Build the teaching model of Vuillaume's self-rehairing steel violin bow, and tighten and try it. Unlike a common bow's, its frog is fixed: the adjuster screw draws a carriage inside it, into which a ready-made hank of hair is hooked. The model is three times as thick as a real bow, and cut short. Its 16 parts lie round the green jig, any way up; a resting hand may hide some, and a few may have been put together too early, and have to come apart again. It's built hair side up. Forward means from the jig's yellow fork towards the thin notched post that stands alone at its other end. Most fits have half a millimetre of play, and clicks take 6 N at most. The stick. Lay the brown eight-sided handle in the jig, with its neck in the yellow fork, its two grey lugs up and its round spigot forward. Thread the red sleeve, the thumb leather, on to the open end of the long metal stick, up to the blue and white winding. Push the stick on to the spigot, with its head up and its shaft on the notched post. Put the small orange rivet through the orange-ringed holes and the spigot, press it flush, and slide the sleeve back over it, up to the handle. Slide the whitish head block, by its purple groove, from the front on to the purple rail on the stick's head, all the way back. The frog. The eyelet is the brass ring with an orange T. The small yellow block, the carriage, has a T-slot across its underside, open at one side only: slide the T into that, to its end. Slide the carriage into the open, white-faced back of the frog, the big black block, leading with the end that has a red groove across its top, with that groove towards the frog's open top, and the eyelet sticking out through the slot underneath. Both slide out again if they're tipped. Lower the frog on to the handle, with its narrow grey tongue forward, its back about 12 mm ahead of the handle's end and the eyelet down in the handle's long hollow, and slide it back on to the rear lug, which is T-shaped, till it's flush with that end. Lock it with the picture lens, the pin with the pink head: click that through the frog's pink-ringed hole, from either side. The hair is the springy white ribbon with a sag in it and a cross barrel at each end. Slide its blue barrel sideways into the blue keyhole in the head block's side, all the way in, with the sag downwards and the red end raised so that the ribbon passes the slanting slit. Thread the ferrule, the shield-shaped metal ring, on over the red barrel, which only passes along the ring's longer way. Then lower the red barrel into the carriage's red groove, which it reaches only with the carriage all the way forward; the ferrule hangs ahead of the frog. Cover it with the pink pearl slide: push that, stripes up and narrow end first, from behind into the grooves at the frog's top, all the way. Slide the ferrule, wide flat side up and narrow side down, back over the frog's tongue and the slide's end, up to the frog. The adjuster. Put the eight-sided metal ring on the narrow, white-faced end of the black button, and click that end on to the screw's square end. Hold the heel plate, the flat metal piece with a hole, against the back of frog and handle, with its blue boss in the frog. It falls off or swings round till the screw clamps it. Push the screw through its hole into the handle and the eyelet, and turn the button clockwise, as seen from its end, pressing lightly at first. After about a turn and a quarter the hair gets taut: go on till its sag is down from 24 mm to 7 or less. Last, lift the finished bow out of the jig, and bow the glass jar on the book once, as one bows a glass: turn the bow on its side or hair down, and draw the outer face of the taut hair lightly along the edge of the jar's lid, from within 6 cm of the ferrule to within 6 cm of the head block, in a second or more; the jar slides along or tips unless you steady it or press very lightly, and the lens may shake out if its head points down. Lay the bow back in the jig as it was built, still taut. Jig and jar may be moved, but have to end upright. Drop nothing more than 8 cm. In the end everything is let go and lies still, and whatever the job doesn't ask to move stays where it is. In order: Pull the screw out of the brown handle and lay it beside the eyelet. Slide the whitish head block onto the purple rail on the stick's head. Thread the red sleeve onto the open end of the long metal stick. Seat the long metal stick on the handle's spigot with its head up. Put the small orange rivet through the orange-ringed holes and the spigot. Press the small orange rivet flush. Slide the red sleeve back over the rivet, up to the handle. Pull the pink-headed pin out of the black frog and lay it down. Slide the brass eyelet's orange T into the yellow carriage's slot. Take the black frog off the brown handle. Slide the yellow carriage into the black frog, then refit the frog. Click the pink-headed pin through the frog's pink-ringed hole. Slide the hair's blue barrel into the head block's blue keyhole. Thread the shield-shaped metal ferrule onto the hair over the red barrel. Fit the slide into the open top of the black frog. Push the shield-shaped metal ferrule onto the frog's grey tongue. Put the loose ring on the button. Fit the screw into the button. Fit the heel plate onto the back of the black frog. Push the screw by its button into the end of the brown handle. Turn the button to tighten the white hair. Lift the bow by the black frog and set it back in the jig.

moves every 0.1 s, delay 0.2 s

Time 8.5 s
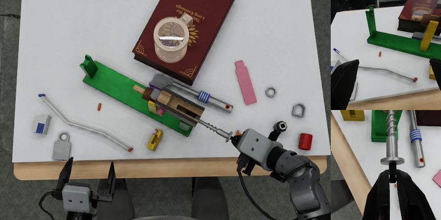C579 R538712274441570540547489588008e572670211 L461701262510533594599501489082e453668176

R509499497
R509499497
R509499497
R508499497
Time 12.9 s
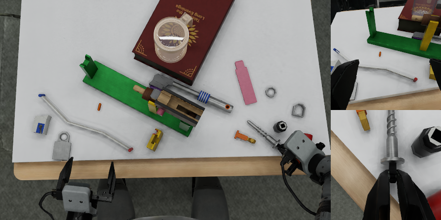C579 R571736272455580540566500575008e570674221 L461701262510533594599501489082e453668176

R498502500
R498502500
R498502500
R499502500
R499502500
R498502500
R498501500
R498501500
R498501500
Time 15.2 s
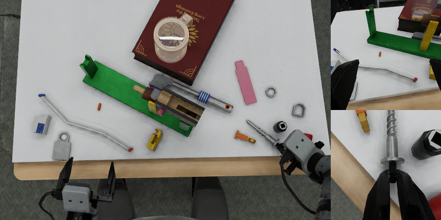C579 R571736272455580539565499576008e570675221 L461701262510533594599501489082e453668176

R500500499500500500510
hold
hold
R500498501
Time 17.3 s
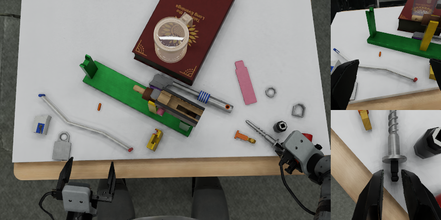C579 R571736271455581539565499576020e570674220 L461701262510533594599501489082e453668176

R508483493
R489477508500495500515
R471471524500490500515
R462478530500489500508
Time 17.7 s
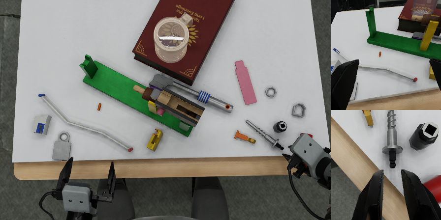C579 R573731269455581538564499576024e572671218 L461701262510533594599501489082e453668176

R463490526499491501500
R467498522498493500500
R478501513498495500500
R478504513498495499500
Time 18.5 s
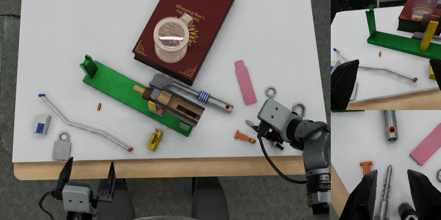C579 R551723289448579531549499587035e570673230 L461701262510533594599501489082e453668176

R485509510499497499500
R484509510499497499500
R488508508499497498500
R489506507500497499500
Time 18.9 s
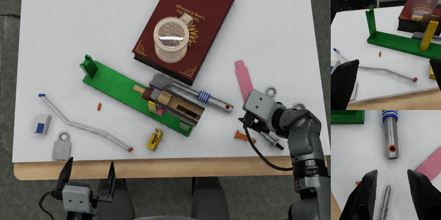C579 R546726292447580528546500589035e567675236 L461701262510533594599501489082e453668176

R491505506
R492503505500497499500
R492502506
R491503505
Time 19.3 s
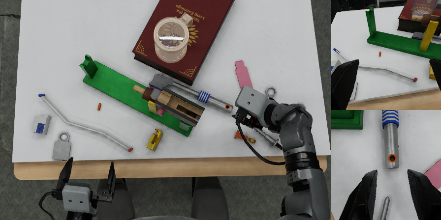C579 R542728295447580526544500590035e564676239 L461701262510533594599501489082e453668176

R491503505
R494502504
R496501503
R497500502
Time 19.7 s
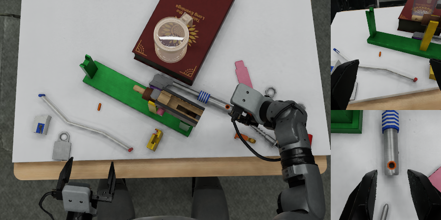C579 R540729296447581525543501590035e563676241 L461701262510533594599501489082e453668176

R496499503
R496499503
R496499502
R496499502
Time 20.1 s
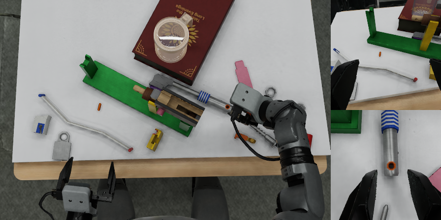C579 R540729296447581525543501590035e563676241 L461701262510533594599501489082e453668176

R497499502
R497499502
R496499502
R497499502
R497499502
R497499502
R497499502
R496499502
R497499501
R498499501
R498499501
hold
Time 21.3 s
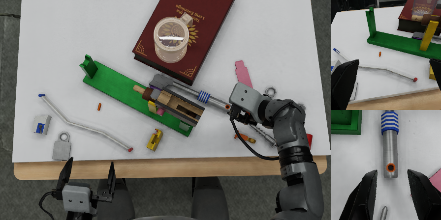C579 R540729296447581525542500591035e562676241 L461701262510533594599501489082e453668176

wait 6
R496506502
R492511503501499500500
R493514503
R496513501
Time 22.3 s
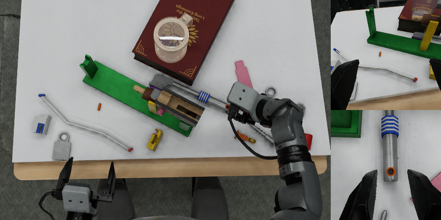C579 R538729297446581525542500591035e561677242 L461701262510533594599501489082e453668176

R498508501
R498507500
R497507501
R496508501
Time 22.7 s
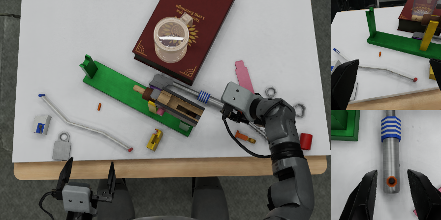C579 R536733298446581525542499591035e559678244 L461701262510533594599501489082e453668176

R498507501
R499507500
R498506500
R499504499
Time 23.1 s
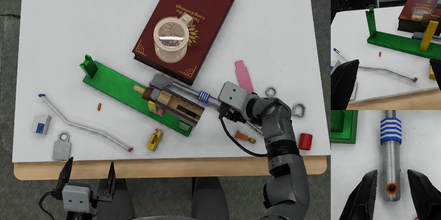C579 R535735299446581526542499591035e557678245 L461701262510533594599501489082e453668176

R500503499
R500502499500500500465
R501502499500500500465
R500501499500500500480
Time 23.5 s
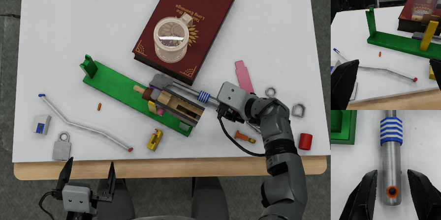C579 R534736299447581526542499591020e556678246 L461701262510533594599501489082e453668176

R500501499499500500480
R500501499499500500480
hold
hold
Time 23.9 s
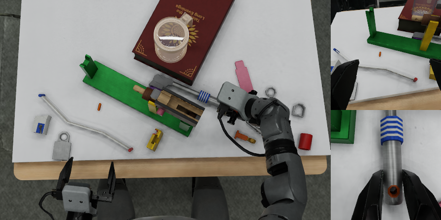C579 R534736299447581526542499591021e556678246 L461701262510533594599501489082e453668176

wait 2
R501492499 L487507504498501500465
R501483499 L474514507496501500465
R499477499 L466520508494501500478
R497482501 L463521507494500500495
R497490502 L461520507495500501500
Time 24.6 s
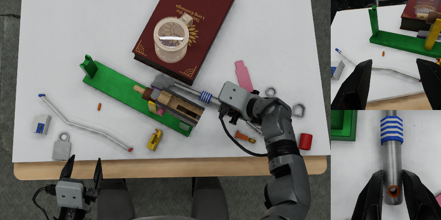C579 R535733298448582524541499591021e558678245 L455705264512535593599501486047e449670179

R499496501 L461519506495499501500
R500497501 L460519507495499501500
R500497501 L460519508496499500500
R500497502 L460519509496500500500
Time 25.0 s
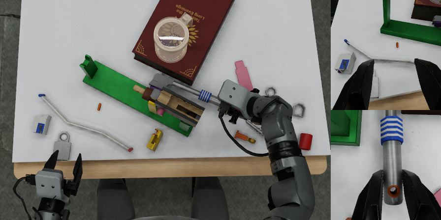C579 R535731298448582524541499591021e559677244 L444712267514541590599501485047e443673184

R500497502 L460519510496499501500
R500497501 L461519512496499501500
R500497501 L464518512496499501500
R500497502 L472512507497499501500
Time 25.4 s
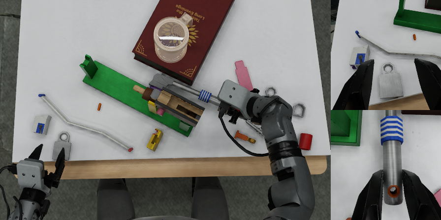C579 R535731298448582524541499591021e559677244 L432719271515545588599499483047e439676191

R500497502 L477510507
R500497501 L480508509499499501500
R500497502 L481508511
R500497502 L484508508498499502500
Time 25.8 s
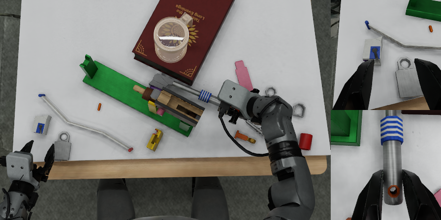C579 R535731298448582524541499591021e559677244 L426724274516548586598498483047e436679197

R500497502 L486506506
R500497502 L487504506
R500497502 L487502506
R500497501 L488502506500500502500
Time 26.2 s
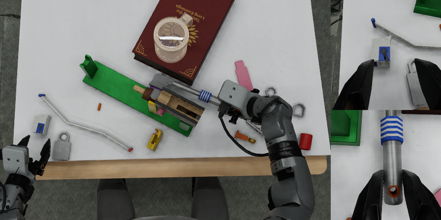C579 R535731298448582524541499591021e559677244 L423727276516549586599498483047e435680202

R500498501 L488501506
L488501506
L490499504
L491497503
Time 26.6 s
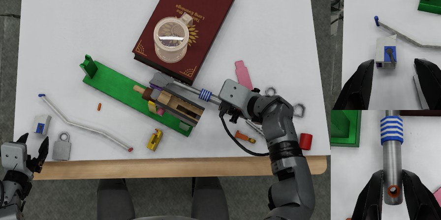C579 R535730299447581525542499591021e559677244 L421729278516550585598498482047e435681205

L493496503
L493496503
L493496503
L493495503
L493495503
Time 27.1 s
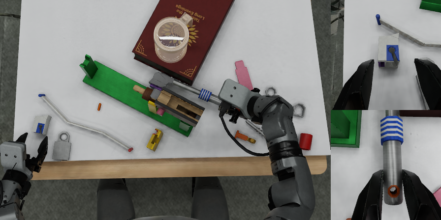C579 R535730299447581525542499591021e559677244 L421730278516550585598498482047e435681205

L493495503
L493495503
L493495503
L493495503
L493495503
L494496503
L494496503
L494496503
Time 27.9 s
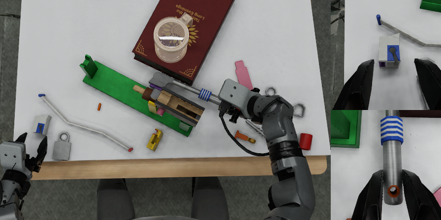C579 R535730299447581525542499591021e559677244 L421729278516550585598498482047e434681206

L494496502
L494496502
L495496502
L495497502
L495497502
L495496503
L495496503
L495496503
L495497502
L495497502
L495496503
L495496503
L495496503
L495496503
L495496503
L495496503
L495496503
L495497502
L496498502
L497499501
L498499500
L498499500
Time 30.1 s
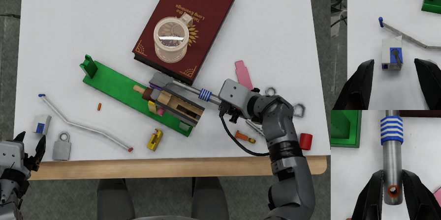C579 R535730299447581525542499591021e559677244 L420729279516550585598499483047e434681206

L498499500
hold
L498499500
L499502506
L501504512499500501500
L502508514
L503510511498501500500
L502509508
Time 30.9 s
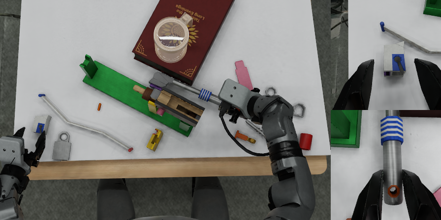C579 R535730299447581525542499591021e559677244 L420728282516549586598500482047e434682208

L502507506
L503506506
L503506507
L503505506
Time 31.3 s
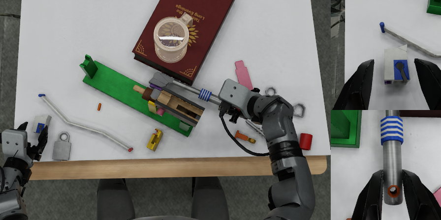C579 R535730299447581525542499591021e559677244 L420731285516551585598500482047e435683213

L502505505
L502504505
L502503503
L503502501
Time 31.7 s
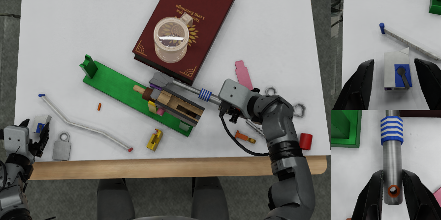C579 R535730299447581525542499591021e559677244 L420732288515551585598500482047e435684215

L503501501501500500460
L503501501501500500460
L502500501500500500469
L501501500500500500471
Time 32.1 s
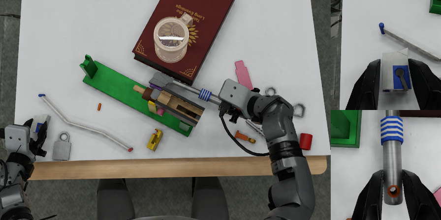C579 R535730299447581525542499591021e559677244 L421733288516550585598500482030e435684216

L502501501500500500471
L501500501500501500471
hold
hold
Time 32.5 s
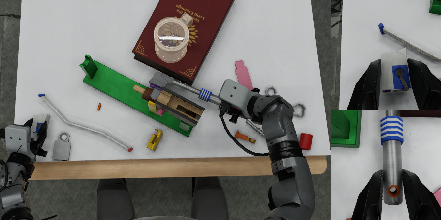C579 R535730299447581525542499591021e559677244 L421733288515550585598500482030e435684216

hold
hold
hold
hold
hold
